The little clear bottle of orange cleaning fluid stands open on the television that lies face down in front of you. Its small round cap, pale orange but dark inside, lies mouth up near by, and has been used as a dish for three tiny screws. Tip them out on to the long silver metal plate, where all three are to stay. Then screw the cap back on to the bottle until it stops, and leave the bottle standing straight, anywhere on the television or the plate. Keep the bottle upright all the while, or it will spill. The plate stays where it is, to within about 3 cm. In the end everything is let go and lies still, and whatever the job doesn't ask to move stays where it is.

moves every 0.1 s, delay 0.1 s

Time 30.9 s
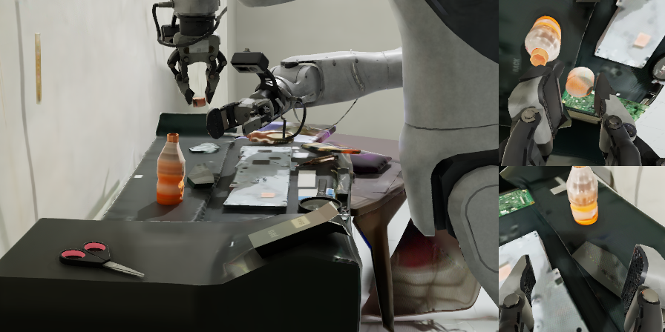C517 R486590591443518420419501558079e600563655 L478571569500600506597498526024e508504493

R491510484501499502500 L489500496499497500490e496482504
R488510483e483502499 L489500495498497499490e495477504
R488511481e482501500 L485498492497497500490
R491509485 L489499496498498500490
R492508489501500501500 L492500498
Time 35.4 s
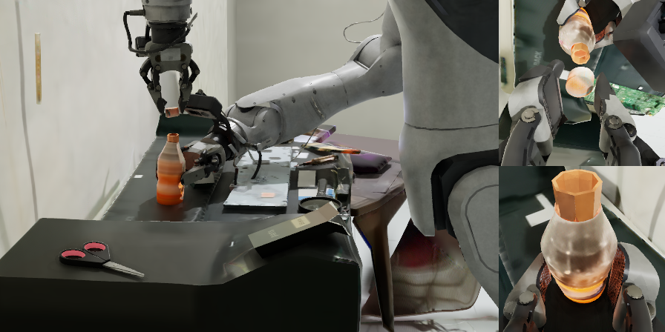C517 R465602561443518420418498558052e571565639 L469574565501600501597499523024e505482502

R501500500500500500483
R500500500500500500483
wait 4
L501501500500501500490
L501503499
L501505499500502500490
L501507499500503500490
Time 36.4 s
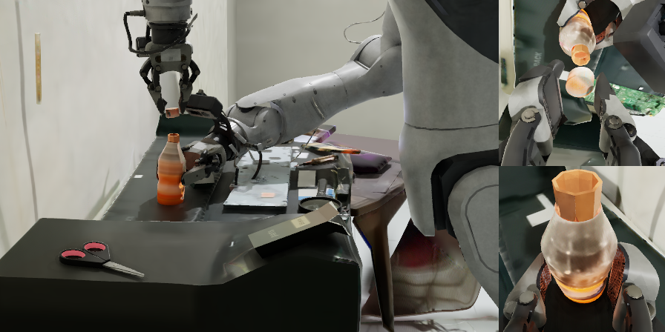C517 R465602561443518420418498558052e572565639 L469575565501600501598499521024e505482502

L501508498499503500490
L501508498
L500508499
L500508499500501500490
L500508500
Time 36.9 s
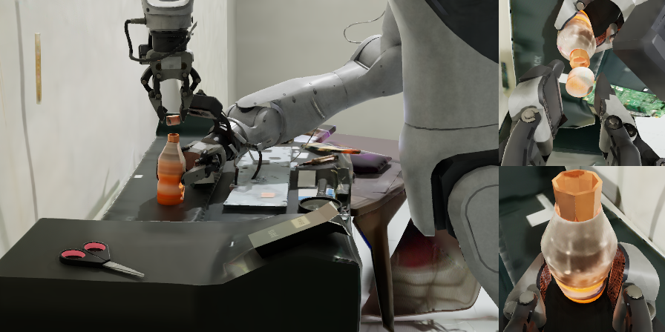C517 R465602561443518420418498558052e572565639 L469578565501600501598499518024e505483503

L501508500
L500507499
L500508499
L500508499
L501508500
